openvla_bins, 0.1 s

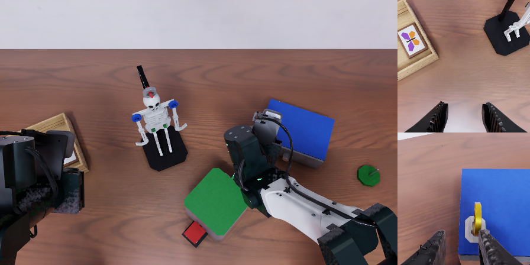R 157 -4 785, 31 -52 80, 94 32 -15, 28. L -234 82 577, 4 -15 99, 100 5 -4, 23. Camera 803, -1 -44 -90

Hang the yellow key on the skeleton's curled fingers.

127 127 127 129 128 128 73 128 128 128 128 128 128 60
